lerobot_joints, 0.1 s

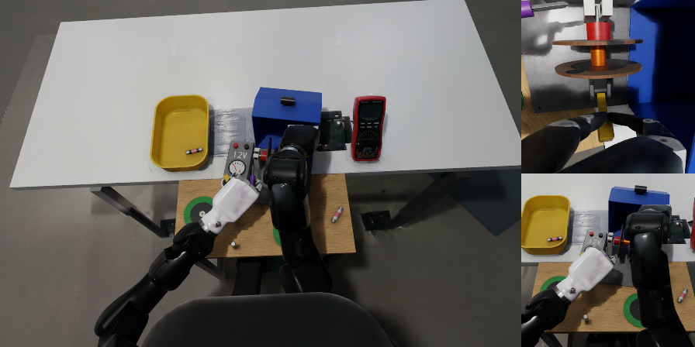R joints -57 18 -11 10 -129 10 68, 537 -73 125, 16 -4 -99, 97 -19 17, 0, tips -6 97 165, -5 126 173, -16 96 119, -34 97 119, -51 98 109. L joints -30 26 -37 -8 97 -3 4, 472 38 82, 80 -25 -55, 21 -74 64, 13, tips -13 98 168, -14 140 175, 1 103 121, 22 107 121, 38 109 117. Camera 154 -11 853, 40 3 -91, -2 -100 -5
{"right_j1.pos": -56.9, "right_j2.pos": 18.0, "right_j3.pos": -11.0, "right_j4.pos": 9.8, "right_j5.pos": -128.5, "right_j6.pos": 9.7, "right_j7.pos": 67.9, "right_grip.pos": 0, "right_thumb_x.pos": -5.5, "right_thumb_y.pos": 97.1, "right_thumb_z.pos": 165.1, "right_index_x.pos": -5.5, "right_index_y.pos": 126.3, "right_index_z.pos": 173.1, "right_middle_x.pos": -16.3, "right_middle_y.pos": 96.4, "right_middle_z.pos": 119.1, "right_ring_x.pos": -33.9, "right_ring_y.pos": 97.2, "right_ring_z.pos": 118.6, "right_little_x.pos": -50.8, "right_little_y.pos": 97.6, "right_little_z.pos": 108.6, "left_j1.pos": -29.7, "left_j2.pos": 26.4, "left_j3.pos": -36.8, "left_j4.pos": -8.0, "left_j5.pos": 97.3, "left_j6.pos": -3.1, "left_j7.pos": 4.3, "left_grip.pos": 14, "left_thumb_x.pos": -13.3, "left_thumb_y.pos": 98.4, "left_thumb_z.pos": 168.3, "left_index_x.pos": -14.3, "left_index_y.pos": 139.8, "left_index_z.pos": 175.3, "left_middle_x.pos": 1.1, "left_middle_y.pos": 103.1, "left_middle_z.pos": 121.5, "left_ring_x.pos": 21.8, "left_ring_y.pos": 106.9, "left_ring_z.pos": 120.9, "left_little_x.pos": 37.6, "left_little_y.pos": 109.4, "left_little_z.pos": 117.4}

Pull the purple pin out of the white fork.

{"right_j1.pos": -56.9, "right_j2.pos": 18.0, "right_j3.pos": -11.0, "right_j4.pos": 9.8, "right_j5.pos": -128.5, "right_j6.pos": 9.7, "right_j7.pos": 67.9, "right_grip.pos": 0, "right_thumb_x.pos": -5.5, "right_thumb_y.pos": 97.1, "right_thumb_z.pos": 165.1, "right_index_x.pos": -5.5, "right_index_y.pos": 126.3, "right_index_z.pos": 173.1, "right_middle_x.pos": -16.3, "right_middle_y.pos": 96.4, "right_middle_z.pos": 119.1, "right_ring_x.pos": -33.9, "right_ring_y.pos": 97.2, "right_ring_z.pos": 118.6, "right_little_x.pos": -50.8, "right_little_y.pos": 97.6, "right_little_z.pos": 108.6, "left_j1.pos": -30.3, "left_j2.pos": 25.9, "left_j3.pos": -40.1, "left_j4.pos": -14.4, "left_j5.pos": 103.2, "left_j6.pos": -5.6, "left_j7.pos": -9.8, "left_grip.pos": 0, "left_thumb_x.pos": -13.3, "left_thumb_y.pos": 98.1, "left_thumb_z.pos": 168.4, "left_index_x.pos": -14.3, "left_index_y.pos": 139.8, "left_index_z.pos": 175.3, "left_middle_x.pos": 1.1, "left_middle_y.pos": 103.1, "left_middle_z.pos": 121.5, "left_ring_x.pos": 21.8, "left_ring_y.pos": 106.9, "left_ring_z.pos": 120.9, "left_little_x.pos": 37.6, "left_little_y.pos": 109.4, "left_little_z.pos": 117.4}
